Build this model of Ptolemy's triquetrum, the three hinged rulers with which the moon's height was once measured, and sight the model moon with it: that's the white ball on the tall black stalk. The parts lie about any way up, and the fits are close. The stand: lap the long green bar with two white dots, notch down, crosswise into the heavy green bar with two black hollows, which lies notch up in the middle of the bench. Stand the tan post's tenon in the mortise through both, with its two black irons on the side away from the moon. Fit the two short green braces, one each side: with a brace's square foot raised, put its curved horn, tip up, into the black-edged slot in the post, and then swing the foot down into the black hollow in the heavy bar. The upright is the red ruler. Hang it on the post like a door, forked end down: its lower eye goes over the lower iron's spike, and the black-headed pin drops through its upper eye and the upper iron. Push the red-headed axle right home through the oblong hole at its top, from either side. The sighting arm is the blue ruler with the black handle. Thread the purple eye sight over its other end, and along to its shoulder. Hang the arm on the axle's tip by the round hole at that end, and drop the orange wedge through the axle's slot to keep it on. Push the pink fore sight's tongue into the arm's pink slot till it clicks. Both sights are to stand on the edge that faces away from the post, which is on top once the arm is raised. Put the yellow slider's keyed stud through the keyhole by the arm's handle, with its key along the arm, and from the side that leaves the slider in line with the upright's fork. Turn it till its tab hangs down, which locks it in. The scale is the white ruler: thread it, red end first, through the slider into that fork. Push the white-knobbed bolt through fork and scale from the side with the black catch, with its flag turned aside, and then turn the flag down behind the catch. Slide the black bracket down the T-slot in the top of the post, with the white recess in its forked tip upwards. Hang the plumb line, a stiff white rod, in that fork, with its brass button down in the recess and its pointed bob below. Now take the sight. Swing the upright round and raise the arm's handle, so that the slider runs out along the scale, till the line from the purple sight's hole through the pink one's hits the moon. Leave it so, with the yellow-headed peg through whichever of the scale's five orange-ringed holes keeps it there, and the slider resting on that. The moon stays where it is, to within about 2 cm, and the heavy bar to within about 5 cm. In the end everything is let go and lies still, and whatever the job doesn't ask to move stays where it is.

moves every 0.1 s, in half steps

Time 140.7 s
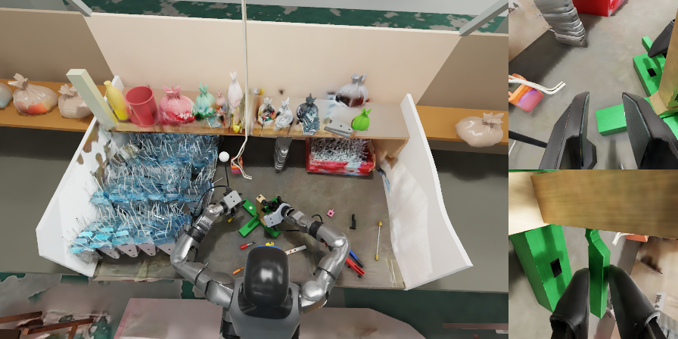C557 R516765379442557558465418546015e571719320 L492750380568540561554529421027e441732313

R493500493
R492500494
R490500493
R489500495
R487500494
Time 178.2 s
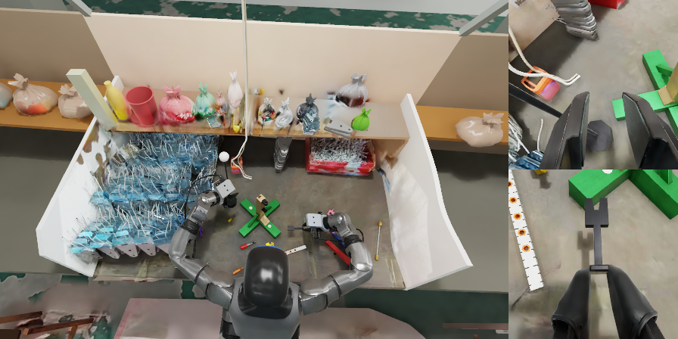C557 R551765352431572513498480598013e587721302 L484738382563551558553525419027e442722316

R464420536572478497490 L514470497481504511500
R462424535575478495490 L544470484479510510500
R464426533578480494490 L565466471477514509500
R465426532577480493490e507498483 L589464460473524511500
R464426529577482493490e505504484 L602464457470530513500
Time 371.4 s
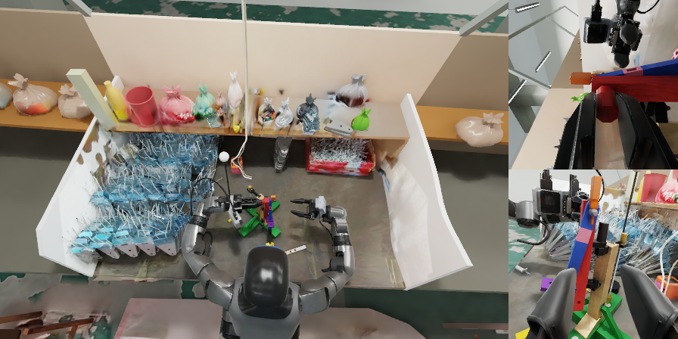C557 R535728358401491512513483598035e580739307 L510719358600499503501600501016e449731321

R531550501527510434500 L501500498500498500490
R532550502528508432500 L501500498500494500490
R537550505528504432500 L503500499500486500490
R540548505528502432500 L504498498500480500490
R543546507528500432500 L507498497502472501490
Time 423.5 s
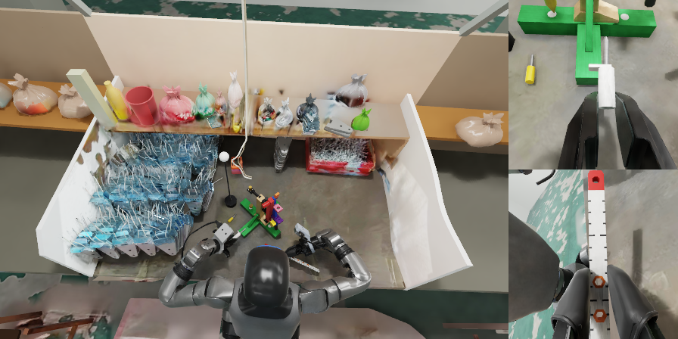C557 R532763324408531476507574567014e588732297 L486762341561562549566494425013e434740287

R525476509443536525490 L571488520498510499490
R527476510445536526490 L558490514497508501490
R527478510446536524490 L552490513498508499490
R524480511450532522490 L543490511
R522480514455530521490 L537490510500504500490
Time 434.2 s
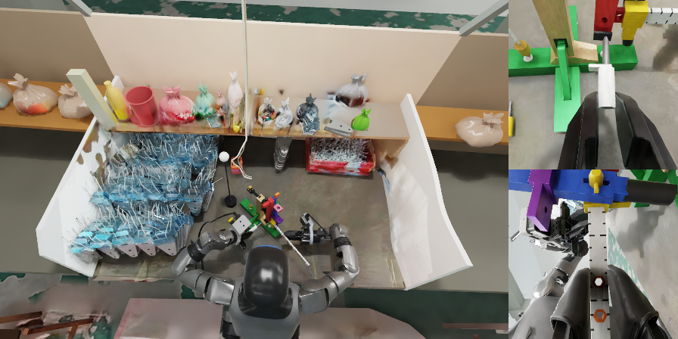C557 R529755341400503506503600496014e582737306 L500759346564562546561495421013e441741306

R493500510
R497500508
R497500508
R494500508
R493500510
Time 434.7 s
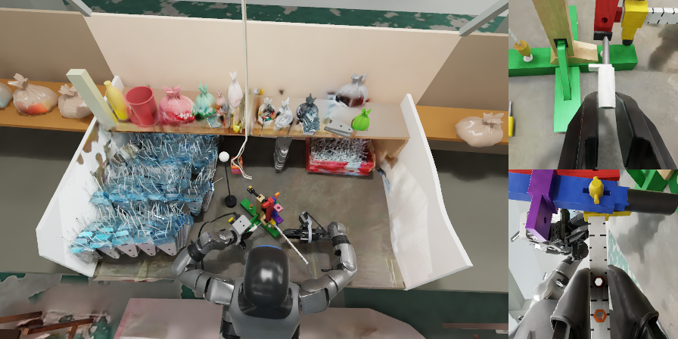C557 R528755343400503506503600496014e580737307 L500759346564562546561495421013e441741306

R496500507
R497500508
R496500507
R497500505
hold
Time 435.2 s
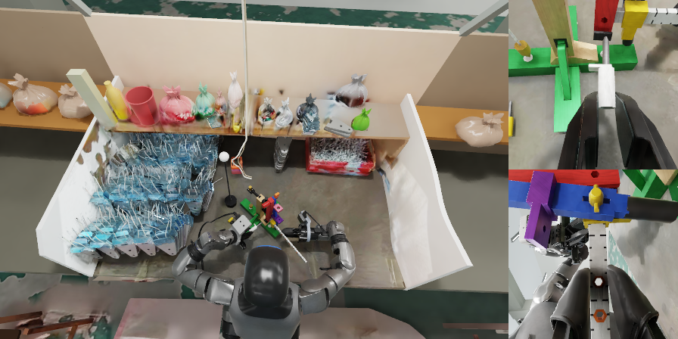C557 R527755344400503506503600496014e579738308 L500759346564562546561495421013e440741306

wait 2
L495500497
L490500493502502501490
L492502497503504499490
L498502506506504499490
L511502517
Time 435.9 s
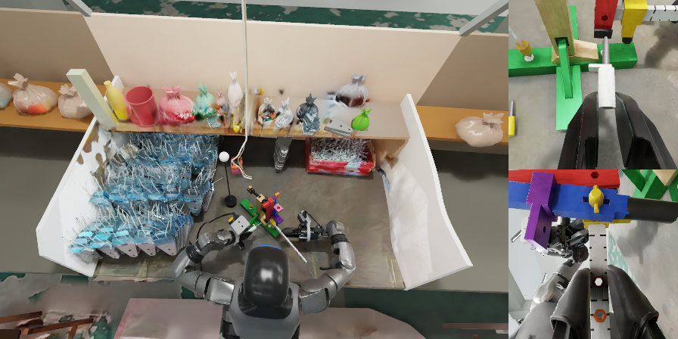C557 R527755344400503506503600496014e579737308 L499758346565562545560496420013e440741305

L523502520
L521504516
L513510509
L505510503
L503506499
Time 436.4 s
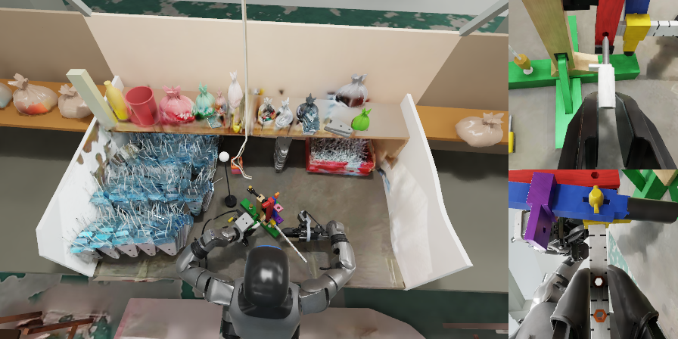C557 R527755344400503506503600496014e579737308 L503758349565561546560497420013e443743309

L500504500
hold
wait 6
L502502501499498502490
L506504502498498503490
L507504500
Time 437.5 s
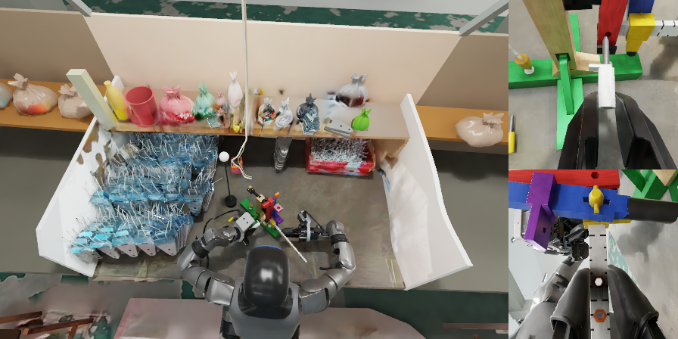C557 R527755344400503506503600496014e579737308 L503759350564562546560498420013e444743310

L507504500
L506504499
L506502502
L506500502
L506500502e498490506
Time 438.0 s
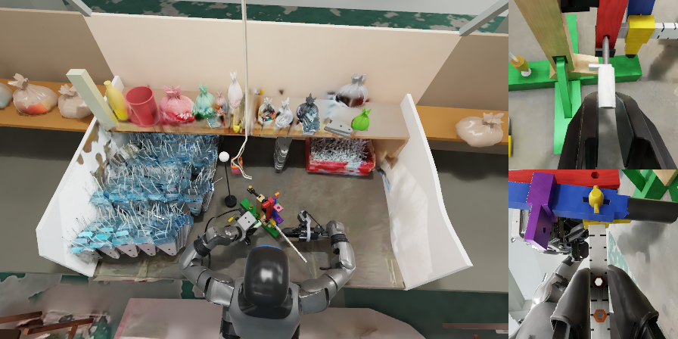C557 R527755344400503506503600496014e579737308 L505759350563562546560497420013e445743311

L506500502e497490505
L508500503
L506500502
L504502501
hold
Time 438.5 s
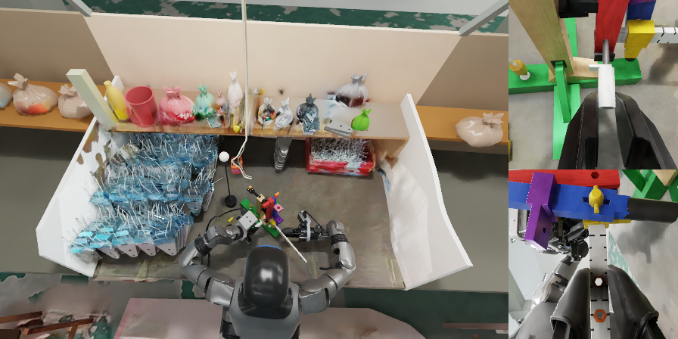C557 R527755344400503506503600496014e579737308 L506759351564562546560497420013e445742312

hold
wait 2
L502500501
L503498502
L505498503
L505500503
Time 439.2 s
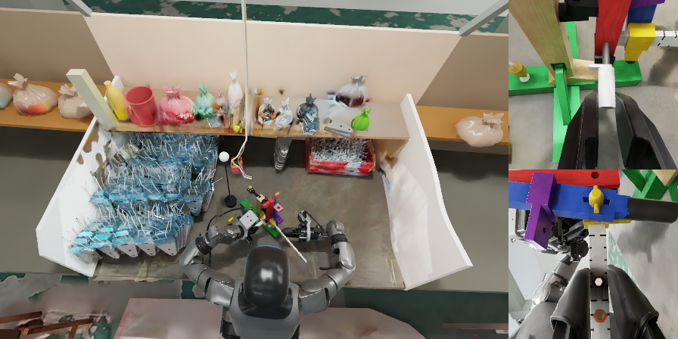C557 R527755344400503506503600496014e579737308 L507759351563563545560497420013e446742313

L505500503
L507500504
L507500504
L507500504
L508500506
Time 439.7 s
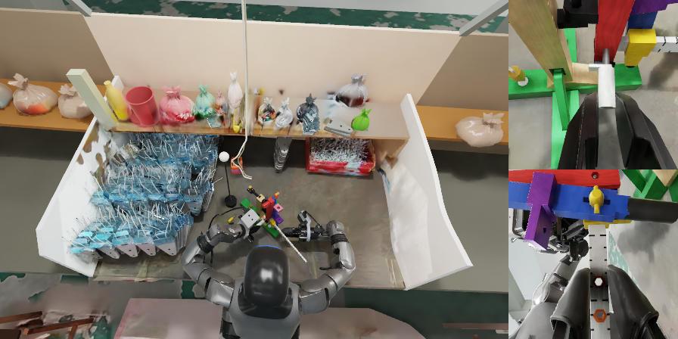C557 R527755344400503506503600496014e579737308 L508759352564563545560496420013e447742314

L512500508
L510500507
L507500504499496502490
L505500503499494502490
L504500501500494500490
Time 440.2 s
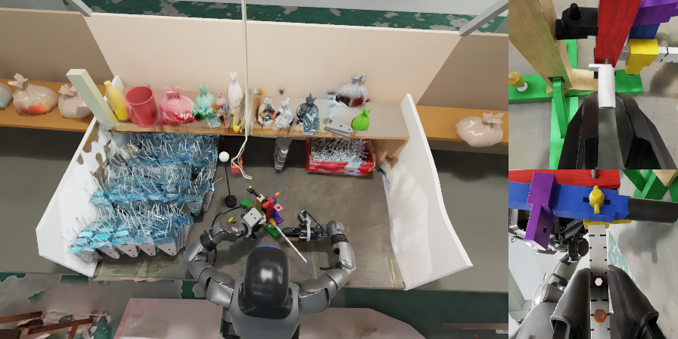C557 R527755344400503506503600496014e579737308 L510759354562563547562497422013e449742316

L504500501502494497490
L503500502505498496490
L505502503506502494490
L503500507505508496490
L500500500500500500490
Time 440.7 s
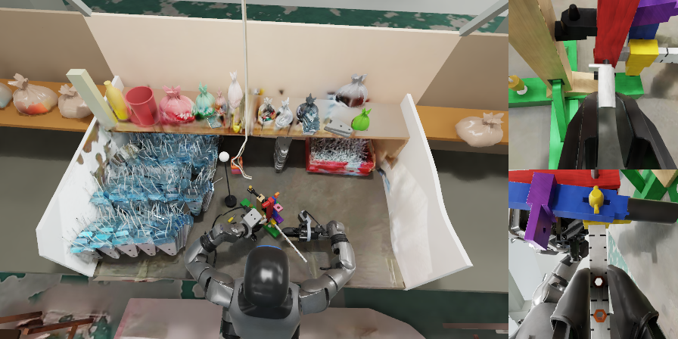C557 R527755344400503507503600496014e579737308 L510759354564561548561497421013e449743315

L500500500500500500490
L499498497
hold
hold
hold
hold
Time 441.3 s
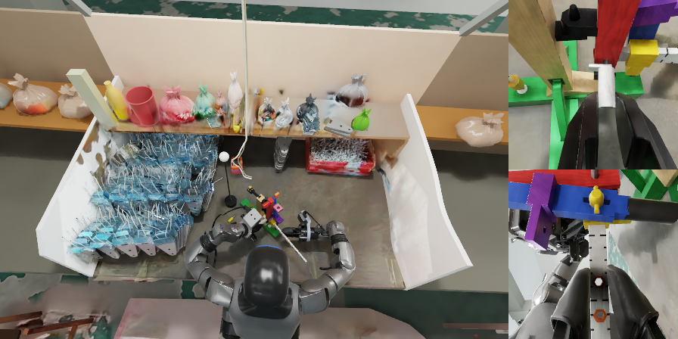C557 R527755344400503507503600496014e579737308 L510759354563561548562497421013e449743315

L502496501499500502490
L502494501495498504490
L504496501494496501490
L506496502499496497490
L507496504503498495490
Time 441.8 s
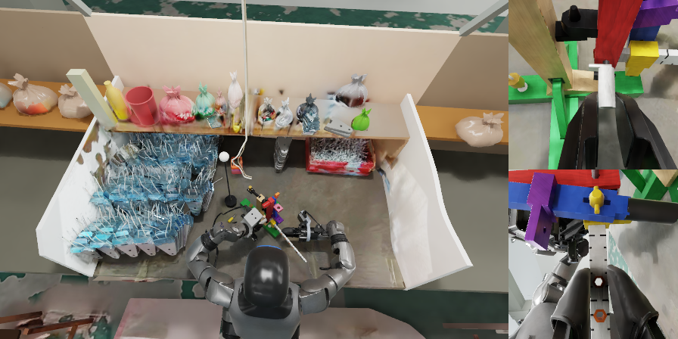C557 R527755344400503507503600496014e579737308 L510759354562563547563497422013e450743316

L507498504504502493490
L507496507503506495490
L500500500500500500490
L500500500500500500490
hold
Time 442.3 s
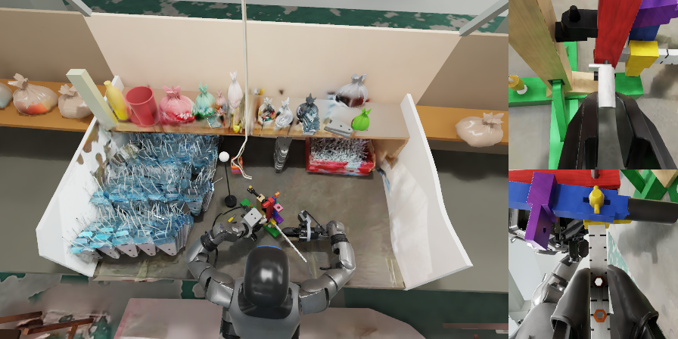C557 R527755344400503507503600496014e579737308 L510759354563562547562497421013e450743316

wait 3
L502498501
L502496501
L502496501
L503494502
L505494503
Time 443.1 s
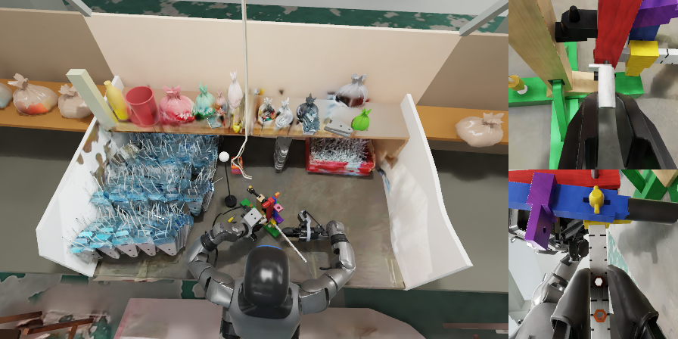C557 R527755344400503507503600496014e579737308 L510759354563562547561497421013e450743316

L505494503
L507494504
L507494504
L508494506
L508492506
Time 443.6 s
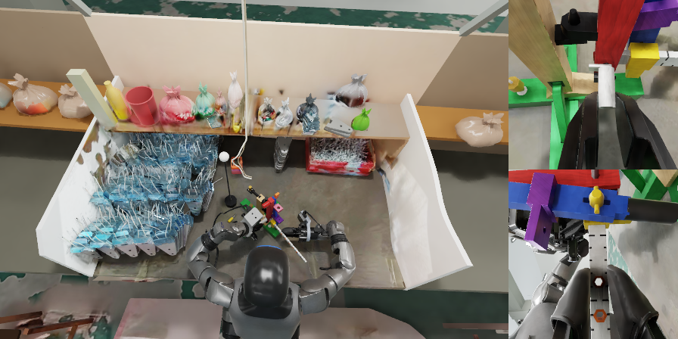C557 R527755344400503506503600496014e579737308 L511759355563562547561497421013e450743317

L508494506
L507494504
L507494504e498492503
L508494503
L508494503
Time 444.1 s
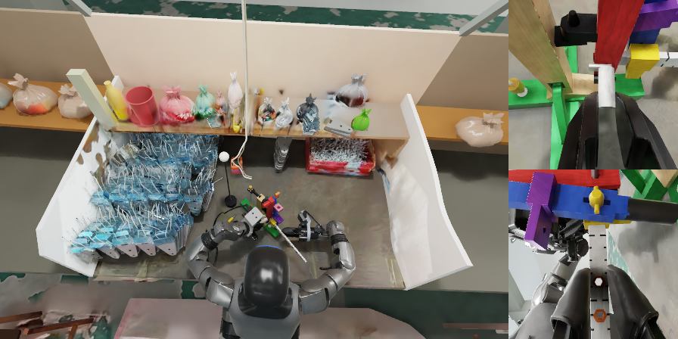C557 R527755344400503507503600496014e579737308 L511759355563562547561498421013e450742317

L506494502
L505494503
L505494503
L505494503
L505494503
L505494503495500497490
L503496502491502496490
L504498501477504487490
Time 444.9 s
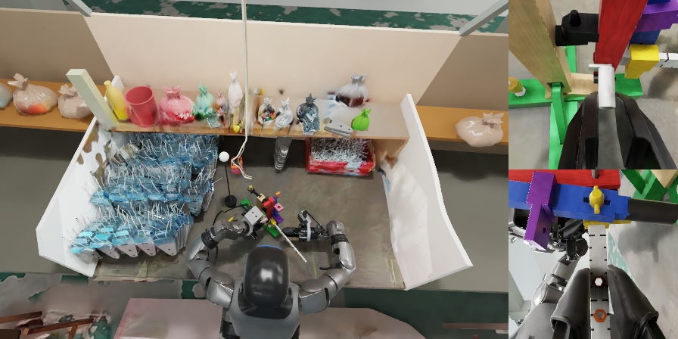C557 R527755344400503507503600496014e579737308 L511759355564563544561494421013e450741318

L503498499467504481490
L504496498458504470490
L504498498452502464490
L503498499449500461490
L503498499447500460490
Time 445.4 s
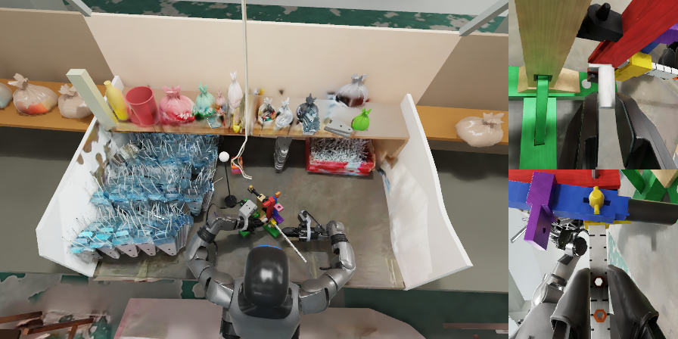C557 R527755344400503507503600496014e579737308 L511758354579557522553455428013e450741318

L504496498449502461490
L504496498450502460490
L504496498449502461490
L504496501449500461490
L504496501449502461490
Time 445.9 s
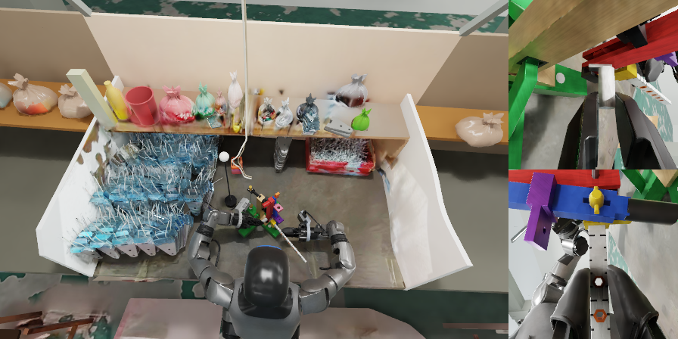C557 R527755344400503507503600496014e579737308 L512758354593536503534418454013e452742319

L504496501449502461490
L504496501455502466490
L504496501460500469490
L504496501469500477490
L504496501474502481490
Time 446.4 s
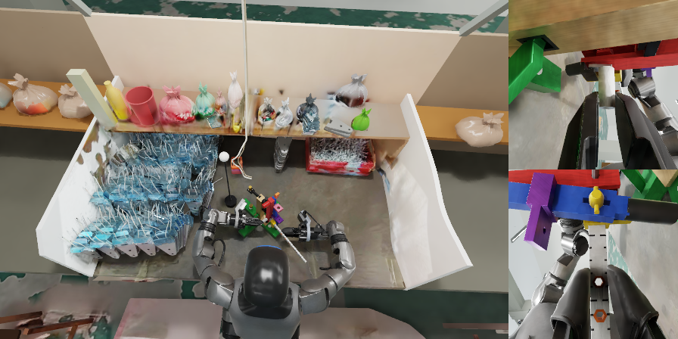C557 R527755344400503506503600496014e579737308 L512757353599513496512402483013e455742321

L504498501484502487490
L504498501489502491490
L504498501
L504498501
L504498501
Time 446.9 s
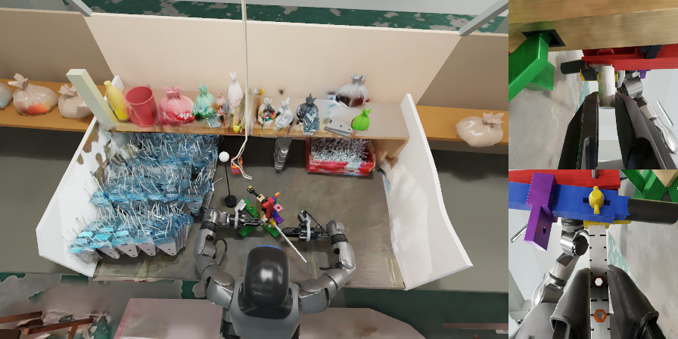C557 R527755344400503506503600496014e579737308 L512757353600507495506401490013e457742322

L504498501
L504498501
L504498501
L504498501
L504498501
L504498501
R502500501500500500522 L504498501502500501522
R502500501500500500522 L504498501502500501522
R502500501501500498516 L504494501501500498516
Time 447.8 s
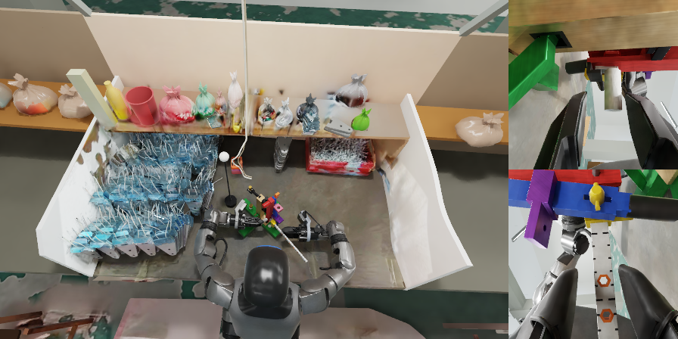C557 R527755344400503506502600496032e579737308 L512758353599509495509401490031e457742322

L503490499
L503490499
L503490499
L503490499
R505500503 L496490499
R511500502 L488492499
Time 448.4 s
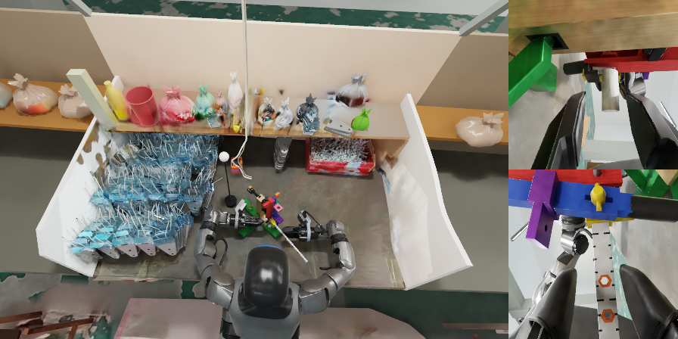C557 R527755344400503506503600496034e579737309 L512758354600508496508401490033e457742322

R524504499 L473492501
R536506500 L460494502
R557502497503504495500 L454494501
R574500496508506491500 L455494496503502499500
R567494501530512484490 L463502480513506499490
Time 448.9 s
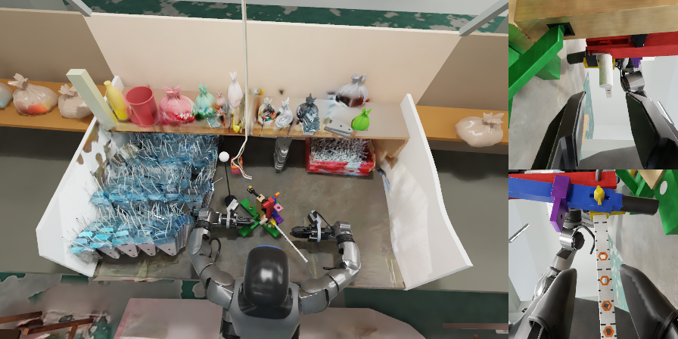C557 R539754344401506509506600501032e583733306 L503757353600507495507401489031e453739321

R548490508550516478490 L470508468523512498490
R519480515564518480494 L480508458538520501494
R499468523571518483500 L483508457549524509500
R485460526573518484500 L485508461559530513500
R482456527574522482500 L489506466562532515500
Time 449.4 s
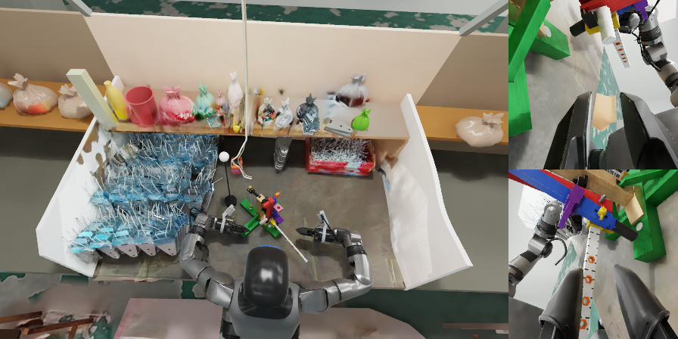C557 R542753345404515525524590537024e589731296 L498760346598515485508408462024e446738316

R478450526573526481500 L489506473564534516500e478472490
R475448527572528478500 L487508477564534516500e479470491
R471442526570530477500e504522455 L486508481564536516500
R470442523570532477500e498534460 L487508487564538516500
R474444521570536474500 L486506493564540516500
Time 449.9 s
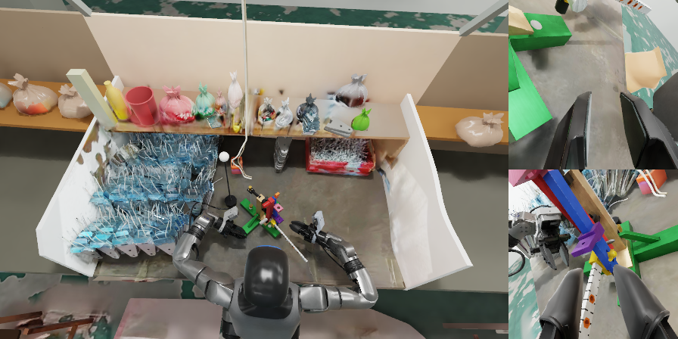C557 R536745350416512553550554568024e591735284 L495762341587540471500441420024e442733314

R473446518568538473500 L482508498561540516500
R471456512561538476500 L480510501561540516500
R471468507557536475500 L481510504561540516500
R473484501546532478500 L481508507561542514500
R476498496537526481500 L480508508561544514500
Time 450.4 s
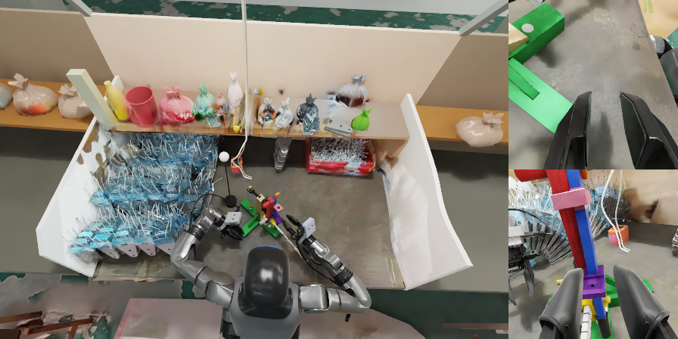C557 R529737352434499575574515566024e588743282 L491765341571563469476480405024e441730314

R482504495527520484500 L479510510559546515500e496476502
R484508495520516487500 L478510512559546515500e494474501
R489508495514512490500 L478512512556546513500
R491506496510508492500 L480514513554546512500
R495504497505504496500 L479508517556548513500
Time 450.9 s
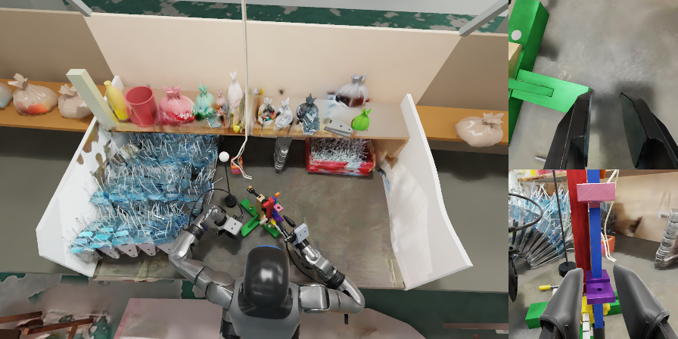C557 R526738352441493581581502559024e585747282 L487767343556580476447512416024e440727314

R498504496 L478506519558548514500
R499502497 L477504521556548513500
R499502497 L478504522556550513500
R499504497 L479504524553550514500e499484502
R499502497 L475504527551550514500e499484502
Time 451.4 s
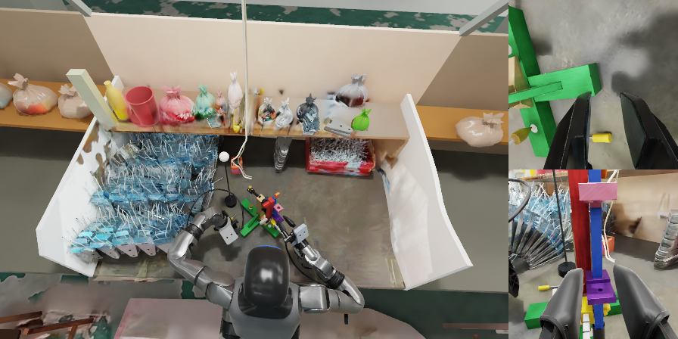C557 R526738352442493581581501559024e585748282 L483769347541591494418533453024e440726313

R499502497 L475504527547552516500
R499502497 L473506526546554518500
R499504497 L477500531547556516500
R499502497 L478496533544556517500
R499502497e507490500 L479494536541556518500
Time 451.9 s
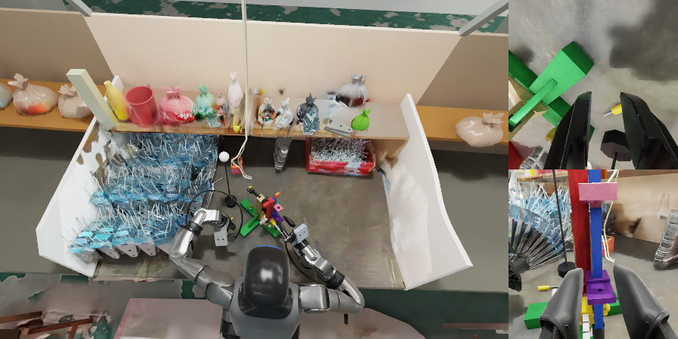C557 R526738352442493581581501559024e585748282 L479770354530595512405529509024e441725315

R499504497e507490500 L476494539540556519500
R499502497 L475492538536552521500
L473492537533548522500
L475492531527540520500e504492505
L476492529524534518500e496478499
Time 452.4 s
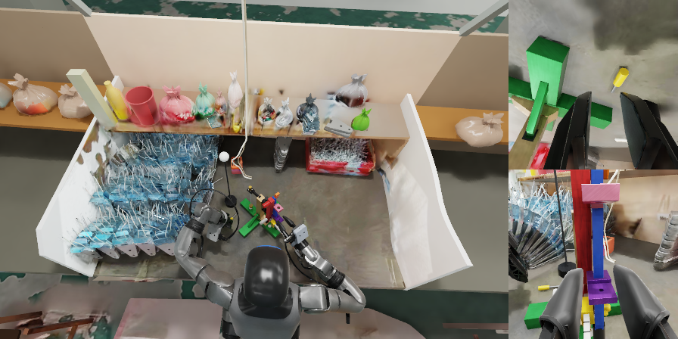C557 R526738351441493581581500559024e585746282 L476768360526594524414511550024e444727318

L479492524519526515500
L488498518514522512500
L490496515512514508500
L494496513508510506500
L496496509505504503500e495478497
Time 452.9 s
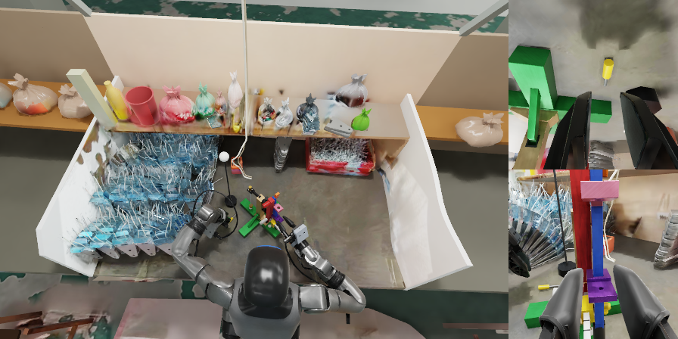C557 R526738351442493581581501559024e585746282 L474768363523593528422501563024e443724318

L496496507e497480498
hold
hold
L498498503
L498496503
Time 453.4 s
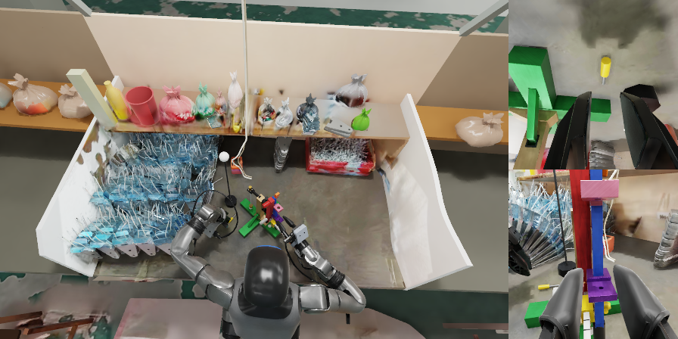C557 R526739351442493581581501559024e585746282 L474768363523593528423500563024e443721318

L498498503
L499496502
L499496502
L499496502
L498496503
L498496503
L498496503
L498496503
L498496503
L498496503
L498496503
L498496503
L498498503
L498498503
L501498503
L498498503
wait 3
R494500508503498499500 L501508506
R489500517 L503520509
R481498528 L507540514
